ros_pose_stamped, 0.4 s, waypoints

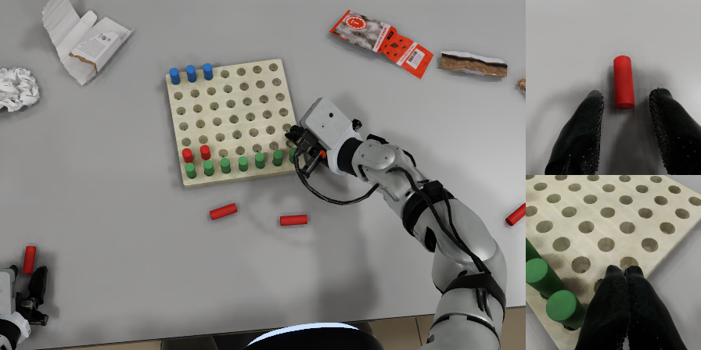R 401 -61 23, 59 64 -50, 74 -67 1, 0. L 240 338 10, 84 -14 -53, -15 -99 1, 30. Camera 7 31 963, 34 -4 -94, -11 -99 0
right_pose: {position: {x: 0.4010, y: -0.0608, z: 0.0232}, orientation: {x: -0.791, y: -0.352, z: -0.460, w: 0.197}}
right_gripper: {position: 0.0000}
left_pose: {position: {x: 0.2403, y: 0.3384, z: 0.0102}, orientation: {x: 0.871, y: -0.065, z: 0.484, w: 0.043}}
left_gripper: {position: 0.0300}

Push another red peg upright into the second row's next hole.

right_pose: {position: {x: 0.3972, y: -0.0614, z: 0.0165}, orientation: {x: -0.800, y: -0.353, z: -0.444, w: 0.196}}
left_pose: {position: {x: 0.2426, y: 0.3397, z: 0.0066}, orientation: {x: 0.870, y: -0.063, z: 0.488, w: 0.043}}
left_gripper: {position: 0.0000}
